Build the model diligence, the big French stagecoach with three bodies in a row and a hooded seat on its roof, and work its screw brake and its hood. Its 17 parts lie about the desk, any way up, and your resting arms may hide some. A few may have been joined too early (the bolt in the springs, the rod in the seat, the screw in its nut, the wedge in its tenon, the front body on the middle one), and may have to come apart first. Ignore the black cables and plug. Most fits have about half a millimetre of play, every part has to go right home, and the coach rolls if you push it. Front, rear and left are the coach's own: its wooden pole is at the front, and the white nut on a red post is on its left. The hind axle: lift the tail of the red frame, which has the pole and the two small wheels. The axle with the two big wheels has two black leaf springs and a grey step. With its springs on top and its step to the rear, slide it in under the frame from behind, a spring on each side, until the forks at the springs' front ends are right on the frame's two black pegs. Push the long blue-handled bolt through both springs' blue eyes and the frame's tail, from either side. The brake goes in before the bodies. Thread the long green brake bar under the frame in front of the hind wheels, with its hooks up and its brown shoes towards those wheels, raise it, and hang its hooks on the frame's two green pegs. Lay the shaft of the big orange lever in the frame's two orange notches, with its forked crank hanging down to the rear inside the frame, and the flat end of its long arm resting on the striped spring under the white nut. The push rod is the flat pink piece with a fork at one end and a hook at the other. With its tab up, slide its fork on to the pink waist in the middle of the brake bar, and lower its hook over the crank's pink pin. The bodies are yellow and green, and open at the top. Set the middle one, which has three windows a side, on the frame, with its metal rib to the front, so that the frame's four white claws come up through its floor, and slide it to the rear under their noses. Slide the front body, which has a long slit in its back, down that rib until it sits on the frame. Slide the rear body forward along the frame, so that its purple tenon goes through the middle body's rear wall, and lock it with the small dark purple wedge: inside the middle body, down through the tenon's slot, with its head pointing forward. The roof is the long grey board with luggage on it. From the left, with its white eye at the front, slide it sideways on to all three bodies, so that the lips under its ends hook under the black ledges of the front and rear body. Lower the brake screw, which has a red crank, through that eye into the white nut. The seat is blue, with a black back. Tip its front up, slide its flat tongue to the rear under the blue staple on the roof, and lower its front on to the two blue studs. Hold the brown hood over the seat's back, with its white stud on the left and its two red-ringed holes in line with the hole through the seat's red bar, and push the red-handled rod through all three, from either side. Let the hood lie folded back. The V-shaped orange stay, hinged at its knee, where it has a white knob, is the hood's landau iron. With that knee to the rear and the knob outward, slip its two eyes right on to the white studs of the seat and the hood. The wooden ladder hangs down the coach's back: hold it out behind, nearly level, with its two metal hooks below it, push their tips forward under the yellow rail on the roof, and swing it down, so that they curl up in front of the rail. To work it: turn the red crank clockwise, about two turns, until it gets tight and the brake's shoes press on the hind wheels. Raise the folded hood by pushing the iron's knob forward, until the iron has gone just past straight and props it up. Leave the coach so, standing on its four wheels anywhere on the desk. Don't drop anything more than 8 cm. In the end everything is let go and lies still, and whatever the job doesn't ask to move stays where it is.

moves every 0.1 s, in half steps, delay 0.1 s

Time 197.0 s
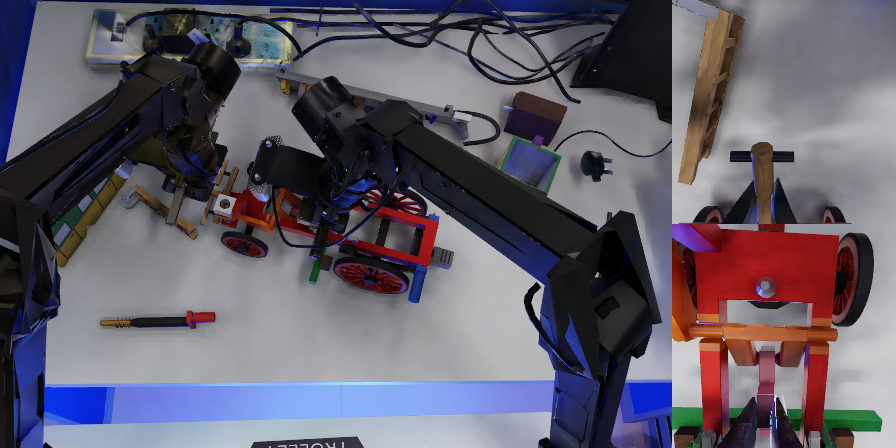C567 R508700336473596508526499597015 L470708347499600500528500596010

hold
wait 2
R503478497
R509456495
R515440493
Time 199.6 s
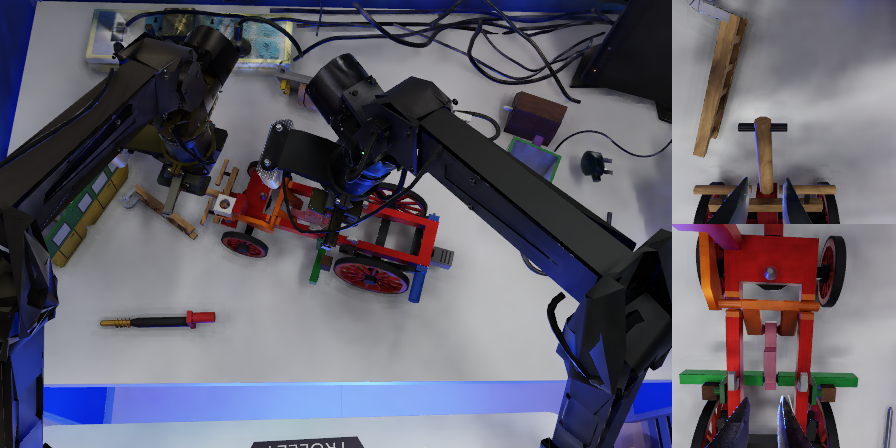C567 R511689335473596508526499597020 L470699348499600500528500596022

L496488495
L497502497
hold
hold
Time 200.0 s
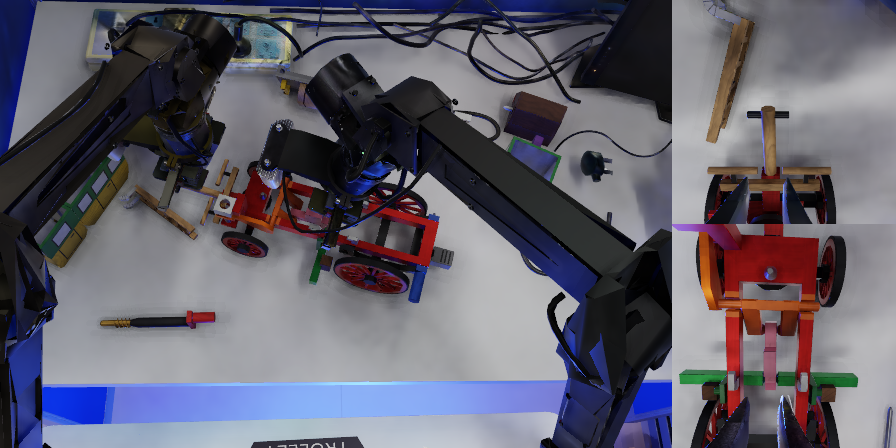C567 R511689335473596508526499597020 L470697347499600500528500596022

R512500511497510499508 L497472490503506495540
R522500524495520497508 L495444483505512488540
R531504532492528496505 L496424480507516483540
R522510518494520495500 L496454487503510489531
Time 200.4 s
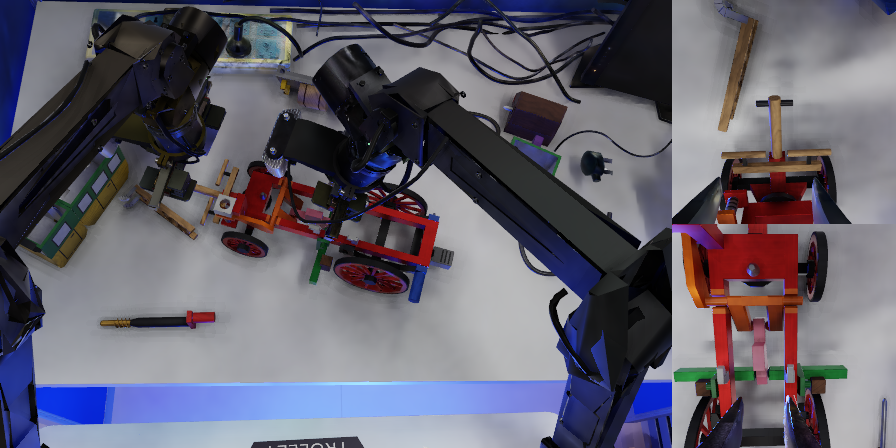C567 R514688339473596509535501594027 L469688345505600503532495595067

R522510516494520495500 L497458482503512489518
R526508523492522496500 L497446476506516486507
R535508531492528494500 L495426472510518484500
R525510519494520494500 L497454482505514490500
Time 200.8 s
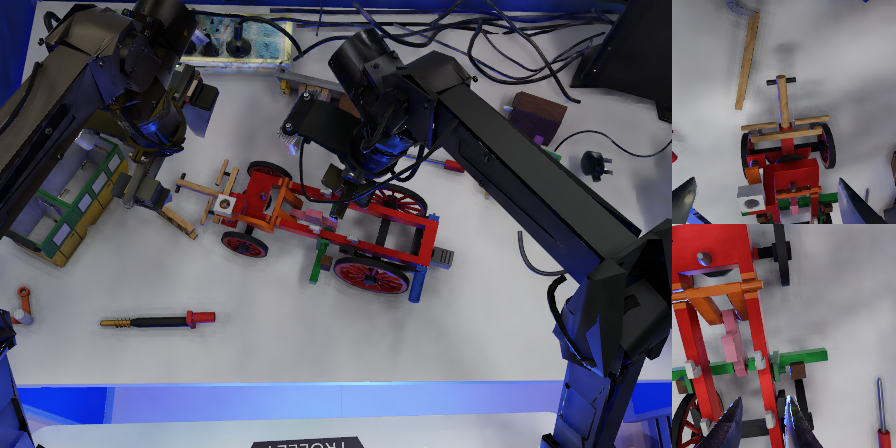C567 R519688343476597509547503588028 L468677341514599507539488591086

R524510516494518494500 L498460480503514491500
R527510521492522496500 L495448472507518487500
R538510526492528494500 L493430464512520484500
R526510517494520495500 L495456478507514489500
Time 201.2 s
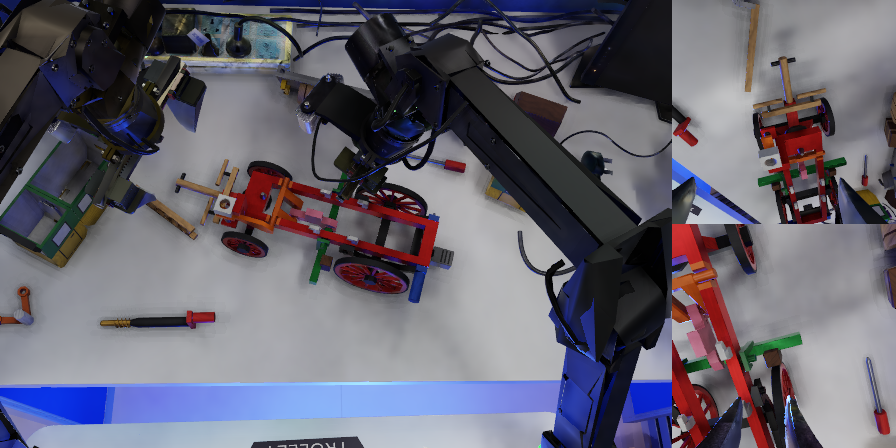C567 R524688347478597509558506581028 L466667336521597510546481587086

R526510515494520495500 L497462476508516491500
R531510520492524496500 L494454468511520488500
R539510525492528494500 L492440461512522486500
R544510526492530494500 L491440459515524487500
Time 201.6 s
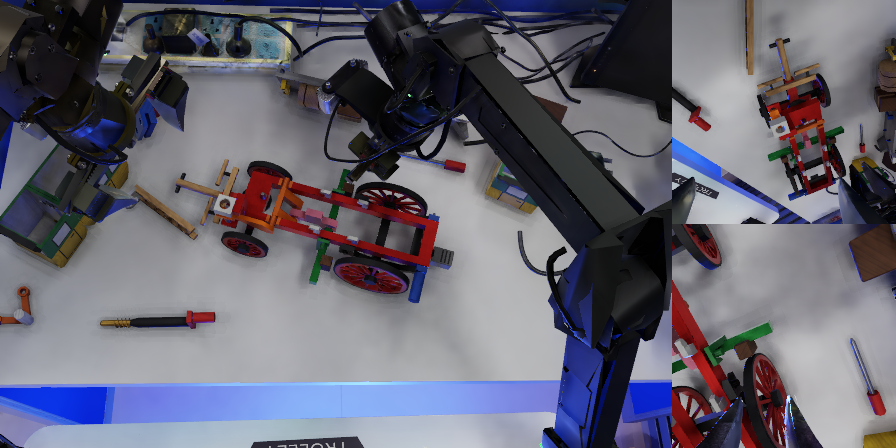C567 R529689351481598508568507573028 L464657331528595514553472580086

R546510525492532494500 L493444456515526489500
R542510520492528494500 L494452462515522489500
R546510521491530492500 L493454458516524491500
R551510524489534493500 L492452454520528490500
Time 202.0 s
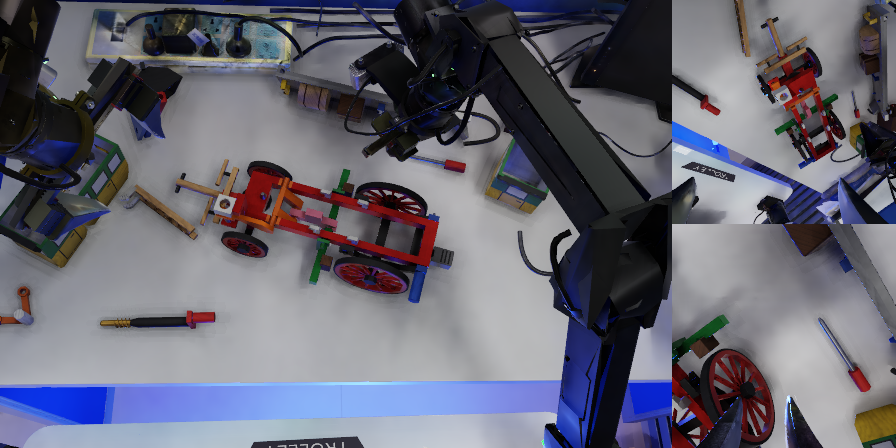C567 R537689356484598508580509559028 L462647323536591519561461569086

R541510517492528494500 L495464464514524491500
R547512515492530494500 L495468464517526493500
R554510519492536494500 L491466459522530495500
R565512521489542493500 L489462453528532495500
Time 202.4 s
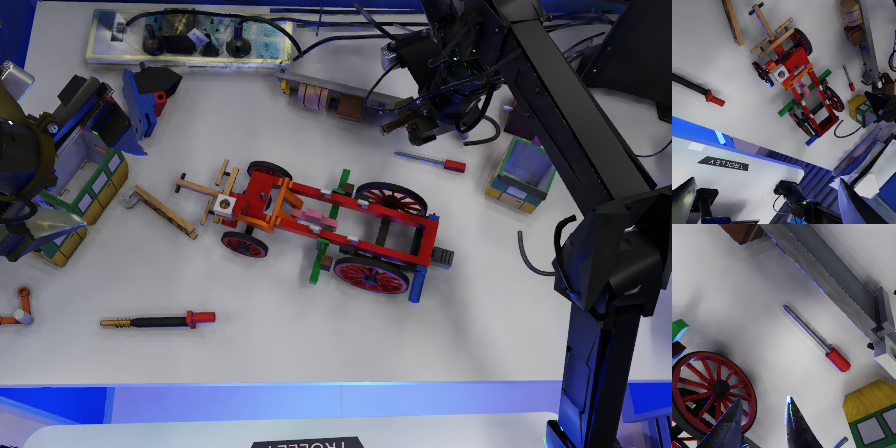C567 R544689359486599506589509544028 L460641316542588523568453556086

R572512521489544493500 L491466457529534497500
R571512518487544493500 L492478467528536502500
R567512514487542493500 L492486473526536504500
R568512510489542493500 L489496487526534509500
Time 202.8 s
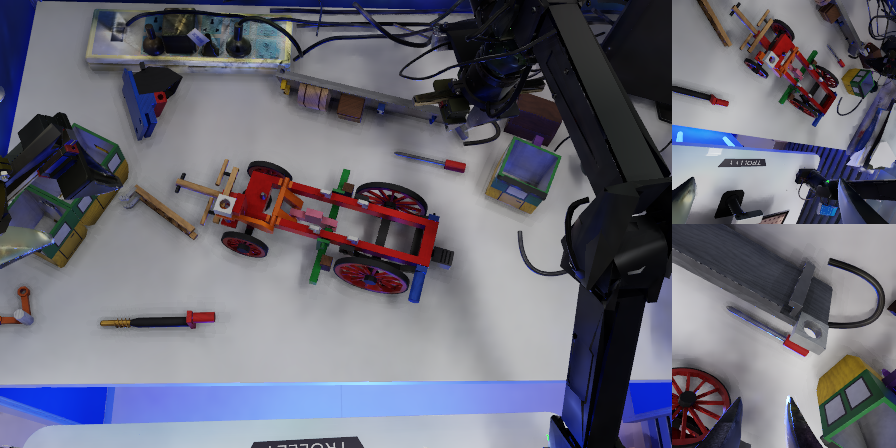C567 R558690364490599504598509515028 L457634306548583530578445530086

R569512507489542493500 L488502495526534511500
R571510507489542493500 L485512511526534515500
R573512504487544492500 L483518524524534517500
R571512501487544492500 L478532543522534523500
